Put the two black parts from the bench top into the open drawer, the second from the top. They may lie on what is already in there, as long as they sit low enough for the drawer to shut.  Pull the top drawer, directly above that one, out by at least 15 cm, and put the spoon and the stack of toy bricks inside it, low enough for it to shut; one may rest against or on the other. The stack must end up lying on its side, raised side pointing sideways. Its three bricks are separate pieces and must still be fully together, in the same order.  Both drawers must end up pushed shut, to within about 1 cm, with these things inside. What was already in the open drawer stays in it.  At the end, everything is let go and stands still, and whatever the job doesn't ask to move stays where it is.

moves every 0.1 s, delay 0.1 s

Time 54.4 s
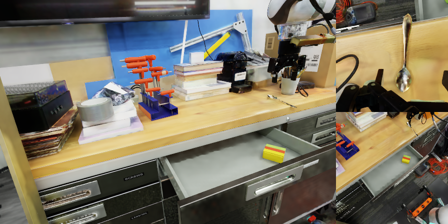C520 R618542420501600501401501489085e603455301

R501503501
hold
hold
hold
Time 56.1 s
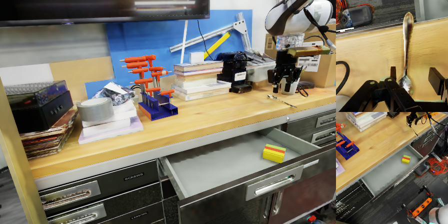C520 R618553420499600498401499489047e604459305

R503528505502498499494
R503514504502498499500
R503505504503498499500
R503504504503498499500
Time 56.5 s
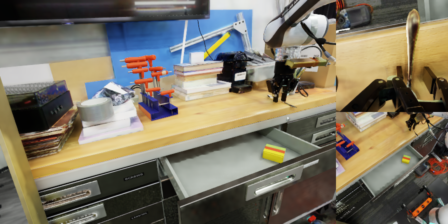C520 R618562421499600497401498489036e604461307

R503505504503498499464
R503505503502498499464
R502505501501498499467
R500505500501499499477
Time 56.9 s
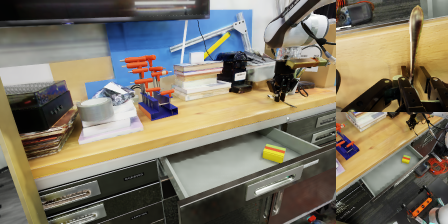C520 R619561422499600499401499488018e604461307

R499505499500499499487
R498505498500499499494
R498505498500500499494
R499505498500500500494
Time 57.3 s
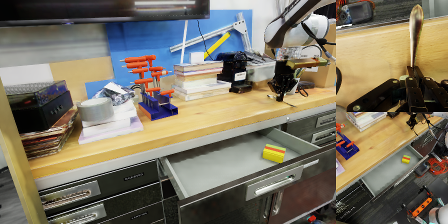C520 R619561422500600500401500487006e604461307

R499505498
R499505498
R499505498
R499505498
R499493498
R499482498
R499472498
R499463498
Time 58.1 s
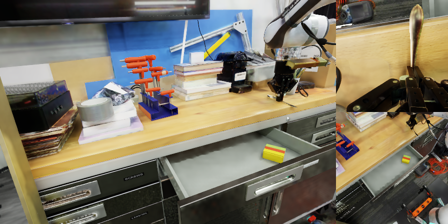C520 R618561422500600500401500487006e604461307

R500465497
R501472497
R501480498
R501486498
